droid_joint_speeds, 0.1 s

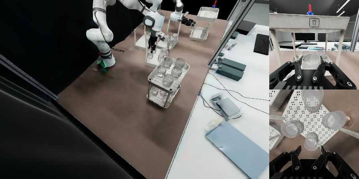R joints -70 -39 104 -125 38 115 -37, 381 -232 134, -14 -16 -98, 74 -67 1, 80. L joints 86 73 -63 -141 -155 125 -122, 618 545 132, 99 -1 -10, -2 -100 -1, 68. Camera 854 -1148 861, -37 44 -82, 83 56 -7

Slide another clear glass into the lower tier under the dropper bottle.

[-0.12, -0.05, 0.18, -0.03, 0.10, 0.12, -0.04, 0.10, -0.34, 0.23, -0.03, 0.56, -0.09, 0.19, 0.06, 0.68]
